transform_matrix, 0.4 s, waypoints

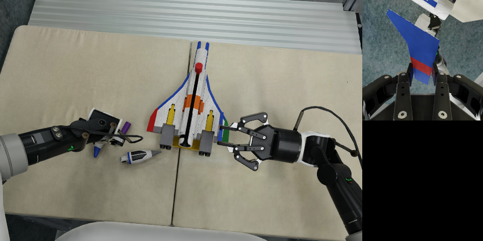R 384 -103 227, 9 100 0, -87 8 -49, 34. L 430 237 21, 16 26 -95, 25 92 30, 36. Camera 98 -28 962, 39 3 -92, 8 -100 0
right matrix: 0.491 -0.866 0.094 0.384 -0.046 0.082 0.996 -0.103 -0.870 -0.493 0.000 0.227; gripper: 0.034
left matrix: -0.954 0.255 0.158 0.430 0.290 0.920 0.263 0.237 -0.078 0.297 -0.952 0.021; gripper: 0.036

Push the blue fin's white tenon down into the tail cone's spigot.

right matrix: 0.492 -0.866 0.093 0.384 -0.046 0.081 0.996 -0.103 -0.869 -0.494 0.000 0.227; gripper: 0.000
left matrix: -0.951 0.263 0.160 0.429 0.299 0.914 0.276 0.237 -0.073 0.310 -0.948 0.019; gripper: 0.051
